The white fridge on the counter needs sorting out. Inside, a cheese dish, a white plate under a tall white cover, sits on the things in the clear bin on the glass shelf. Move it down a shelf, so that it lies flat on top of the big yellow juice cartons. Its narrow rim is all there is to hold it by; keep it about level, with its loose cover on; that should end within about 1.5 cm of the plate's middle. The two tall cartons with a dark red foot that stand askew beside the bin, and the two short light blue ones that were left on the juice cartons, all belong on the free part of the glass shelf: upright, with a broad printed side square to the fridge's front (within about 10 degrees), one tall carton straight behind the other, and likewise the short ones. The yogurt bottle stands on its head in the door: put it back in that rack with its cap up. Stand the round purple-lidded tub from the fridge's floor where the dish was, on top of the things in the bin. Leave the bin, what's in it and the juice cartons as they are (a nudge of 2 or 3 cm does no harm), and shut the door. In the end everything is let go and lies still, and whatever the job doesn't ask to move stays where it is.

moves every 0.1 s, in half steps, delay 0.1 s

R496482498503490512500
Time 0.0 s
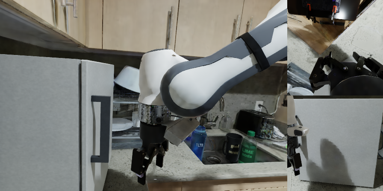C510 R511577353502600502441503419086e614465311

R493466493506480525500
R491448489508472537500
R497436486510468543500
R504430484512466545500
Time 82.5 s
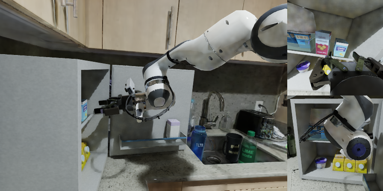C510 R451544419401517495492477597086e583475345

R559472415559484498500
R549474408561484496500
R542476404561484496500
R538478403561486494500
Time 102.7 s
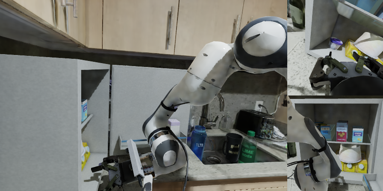C510 R458600369405522478472468591086e572484352

R453498469458512502500
R459490486469510505500
R459488492473510505500
R456484496475510506500
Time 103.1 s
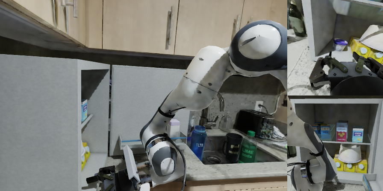C510 R456604363405520478474484595086e570486353

R454484495478510504500
R454484495480508504500
R456484498481508504500
R456484498481508504500
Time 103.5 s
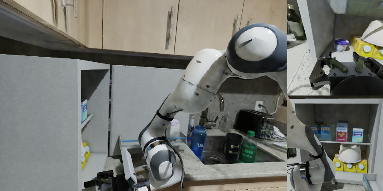C510 R454605361404519478476492597086e569488354

R458486498483508504500
R458484498483506504500
R462482502487506505500
R463478506491506505500
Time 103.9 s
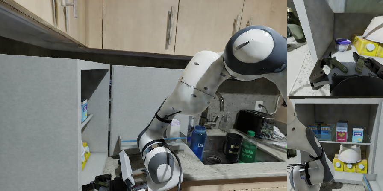C510 R453606359404519478477498597086e568489354

R467476511493506505500
R467474511493506505500
R467474509493506505500
R469476509493506505500
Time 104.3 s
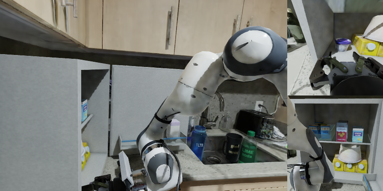C510 R452606359404518479478499598086e567489354

R473480505495504506500
R481486504
R492494503
R500500504
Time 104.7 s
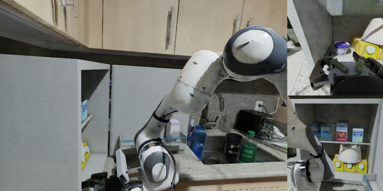C510 R448603360403516480480500598086e566489354

R504504504
R504504504
R504502502
hold
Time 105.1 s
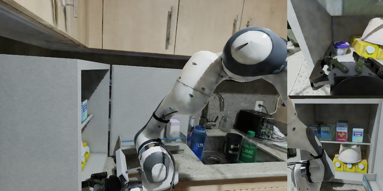C510 R449603360403516480480501598086e566490354

hold
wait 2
R473502493
R447506491
R441508490502498498500
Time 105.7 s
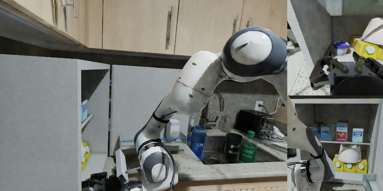C510 R447603360403515480480500598086e565490354

R437516490
R440520494
R444520498
R452520499
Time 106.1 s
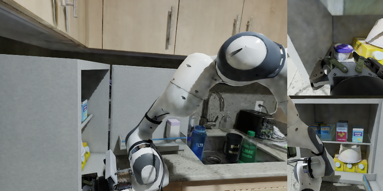C510 R438603357403514479478499598086e561493353

R460518500
R466516501
R470514501
R472512499
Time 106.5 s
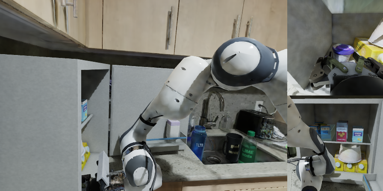C510 R434605357403514479478499598086e559496353

R474510499
R474510499
R478510502
R484510502
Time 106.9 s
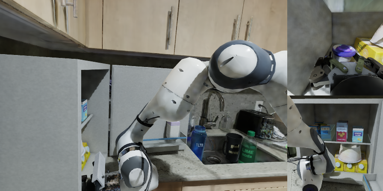C510 R431605356403514479478499598086e557497353

R490508503
R492508503
R494508503
R494504501498502496460
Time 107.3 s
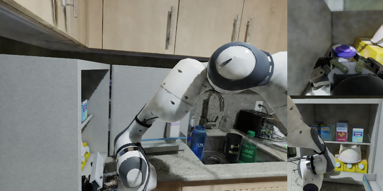C510 R430606356403515479479499598086e557498353

R496502500500502498460
R498500500500502500460
R500500500500500500460
R502500500500500500460
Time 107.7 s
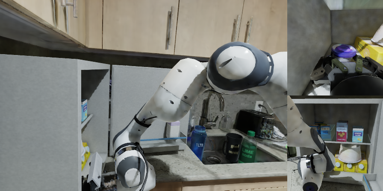C510 R429606356403516480479500598076e556498353

R502502502500500500460
hold
hold
hold
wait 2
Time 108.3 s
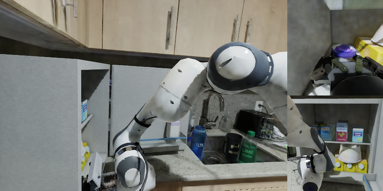C510 R429606356403516480480500598076e557498353

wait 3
R504470502
R508440503
R535404508
R563372512
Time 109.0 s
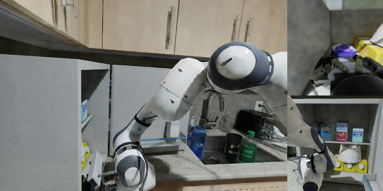C510 R429604358403516481481500598076e559496353

R595354512
R590384501
R603386498
R615390495500496500490
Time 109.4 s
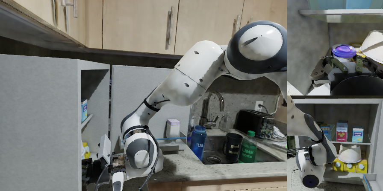C510 R437588363403516482481499598076e569485349

R629384499500496502490
R605404494498496504490
R611396495497496506490
R617390494497494508490
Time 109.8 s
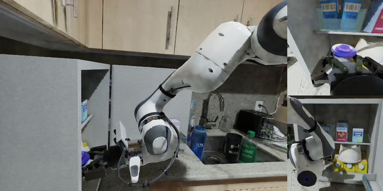C510 R450577366403517482482498598076e580476342

R613368493497494510490
R590388489495496510490
R580372484495496510490
R561358472495496510490
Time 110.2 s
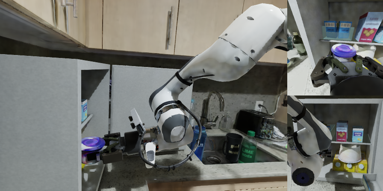C510 R460564369403515482481498598076e591469333

R549338469497494510490
R539368472497496510490
R535364471497496508490
R533364471497498506490
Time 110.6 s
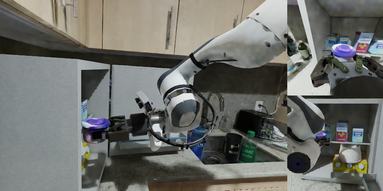C510 R463545367402510481481497598076e601466323

R519352470495498506490
R507342467497498506490
R476378463497496506490
R445420462
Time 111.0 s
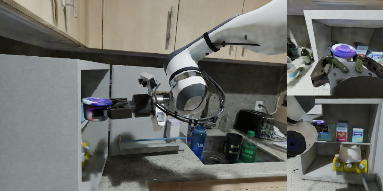C510 R463526365402507481481497598076e607465316

R437460468
R422490474
R409504481494498501490
R411506487494500503490
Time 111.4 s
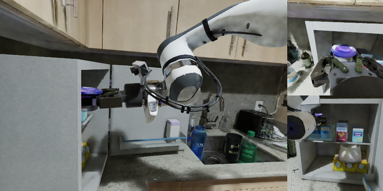C510 R455524361402508480479497598076e605465317

R407508489
R411506489
R427500491
R435498491
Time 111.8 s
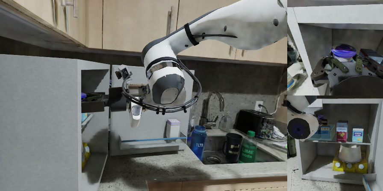C510 R443527360402508479479498598076e597467323

R442496494
R456490494
R458490494
R463488492
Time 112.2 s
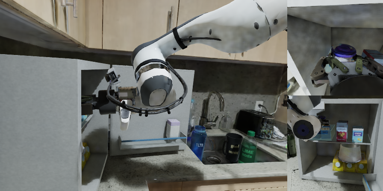C510 R437529360402508479479498598076e592468327

R465488492
R469488491
R473490491
R475492491
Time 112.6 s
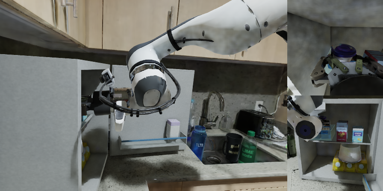C510 R434530360402508479479498598076e589469329

R479494490
R481498490
R483500490
R485502488
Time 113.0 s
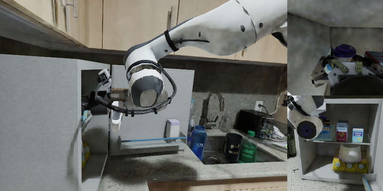C510 R432529360402507479479498598076e588470330

R489502489
R491502489
R493502489
R493502489500500500514
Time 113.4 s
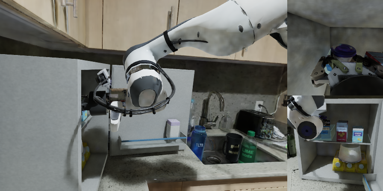C510 R431529360402507479479498598076e587470331

R493502489500500500511
R493502491500500500511
R495498493500500500506
R498492502
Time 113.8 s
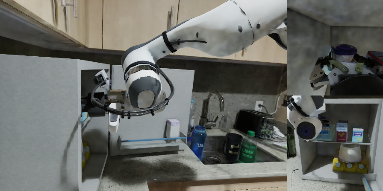C510 R430531358402507479479499598087e587470331

R499488506
R501490506
R504494504
R504498500
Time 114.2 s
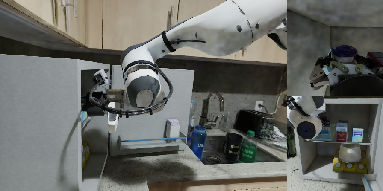C510 R430530359402507480480498598087e586470331

R504498498
R504498496
R504498496
R504498498
R504498498
R504498498
R504498498
R504498498
R504498498
R504500498
R504502498
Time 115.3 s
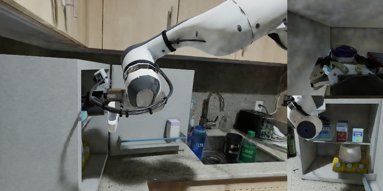C510 R430529359402507480480498598087e586470331

R504502498
R504502498
R504502498
hold
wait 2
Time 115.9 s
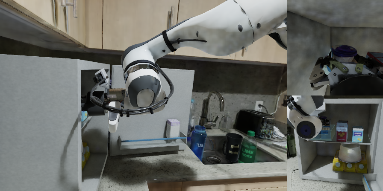C510 R430530359402507480480498598087e587470330

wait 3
R524500504
R547500511
R575500516504500496500
R595496518511500491500
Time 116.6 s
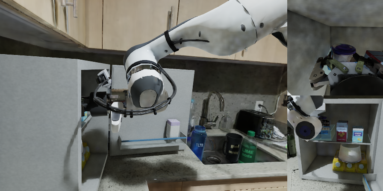C510 R434530360402508481481498598087e590469328

R597494516513500489500
R603494514518502486500
R603498514520502482500
R607502517522504476500
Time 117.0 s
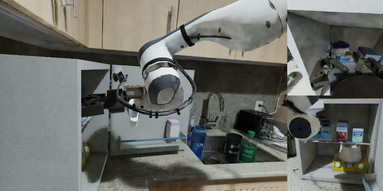C510 R448530364403515483482493598087e599466322

R583502512518502482500
R578504522518502478500
R579512534521502474500
R578516542523502472500
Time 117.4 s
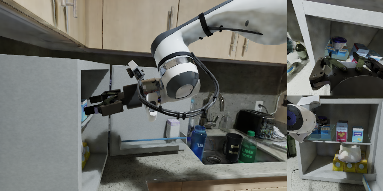C510 R460530367405527487482486597087e607465315

R575518554523502470500
R570520561525502468500
R558520560523502470500
R556522566523500470500
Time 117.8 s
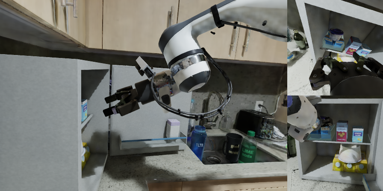C510 R471533375410542492481477596087e612465311

R553524570523500468500
R548524567521500470500
R549524569521500468500
R551524571523500466500
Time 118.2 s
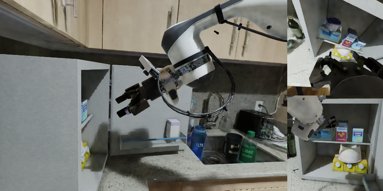C510 R479537385417556497477471593087e613465310

R545518569521500470500
R545518571523500470500
R545518575523500468500
R537514568523500470500
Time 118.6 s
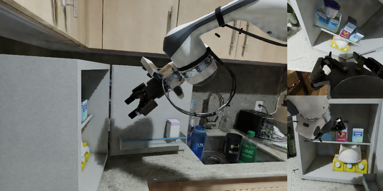C510 R489541395428569504473466590087e612465309

R539514570523500468500
R541516570526498464500
R530512561521498470500
R534516562521498468500
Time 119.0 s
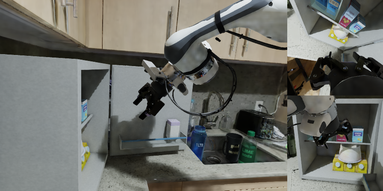C510 R497544404440579513467461586087e611465309

R540520564524498464500
R527516551519496470500
R531518551519496468500
R539524554520496462500
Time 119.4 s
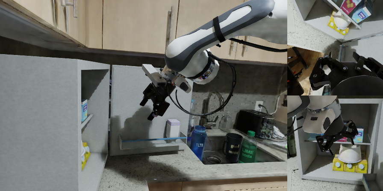C510 R505547410454586522461458582087e609466308

R551530557522498456500
R557534556523498452500
R559536552523498452500
R559538548523496450500
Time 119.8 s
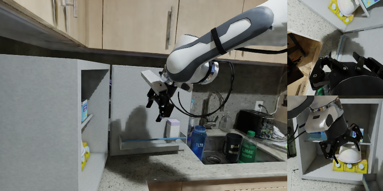C510 R515552418474591534453458577087e606466308

R562538546523496450500
R562538546523498450500
R562538544525496450500
R560536544525494450500
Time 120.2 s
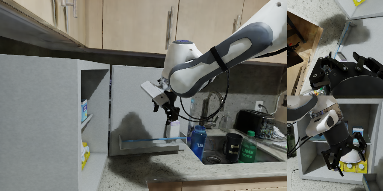C510 R527557424497589546443461572087e603466308

R556534540527490452500
R553530537527486454500
R549526533528480457500
R543524530530476459500
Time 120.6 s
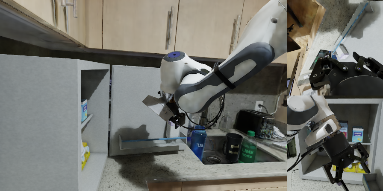C510 R538562429515580558432466565087e599467308

R537520528532472461500
R536516524532470463500
R534512521532468465500e472510477
R532510519532466465500e469512473
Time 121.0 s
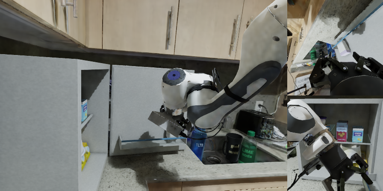C510 R546566433522566572419472551087e596468306

R526508517531464467500
R521508514531464469500
R509504509522472476500
R503504508522470478500
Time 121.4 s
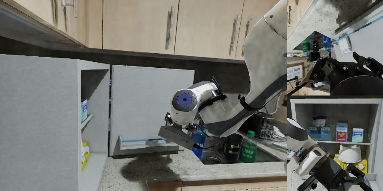C510 R552568435520551584409478535087e592469304

R495502510524468478500
R491502509520470484500
R487504509520468484500e495500510
R483504510522462482500e510492523
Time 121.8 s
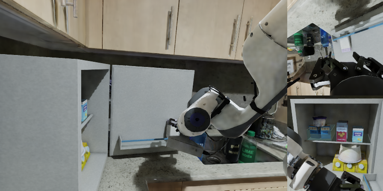C510 R554569436513539591404483521087e590470302

R479504510528458483500
R473508509528454485500
R465518507525452486500
R461530508523452486500e620472649
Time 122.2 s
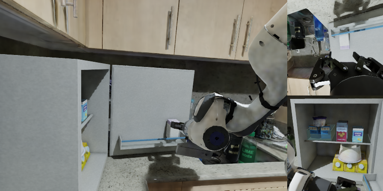C510 R555566437498524597401490500087e597468306

R465536509517462488500e586482629
R467538507513470489500e552492606
R471534505509478491500e524496579
R474528503505486492500
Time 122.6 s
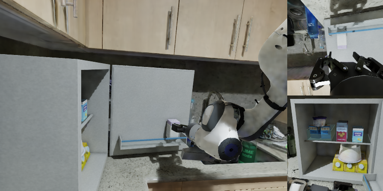C510 R553568438486518597401492487087e608465317

R476516504503490492500
R479506506503492494500
R483504508503494494500
R485504509503494494500
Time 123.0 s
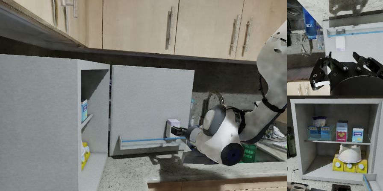C510 R552570437484518597401493485087e610465321

R487504509503496494500
R489504509
R491504507
R493502507
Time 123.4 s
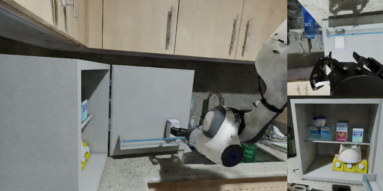C510 R551570437483517597402495483087e609465322

R495500506
R498498504
hold
hold
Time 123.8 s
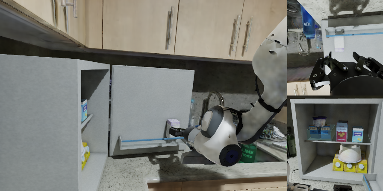C510 R550571438482517597402496483087e608465323

hold
hold
R500516520505500507500
R498514524504502504500
R493512527507502507500e510506565
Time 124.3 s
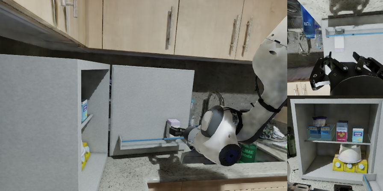C510 R551570439483516597402494484087e609465325

R491512525507500507500e510508565
R490514519507498507500e510510561
R492526517505498507500e511514571
R491538531509498509500e517526610
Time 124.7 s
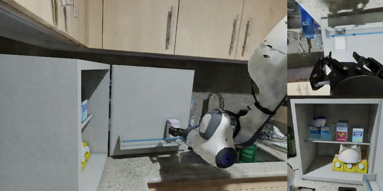C510 R550572443483513598402493484087e611466332

R487552547513498513500e554554666
R484558563515498510500e575576696
R483568569513498507500e587592712
R486582559508498505500e588596704
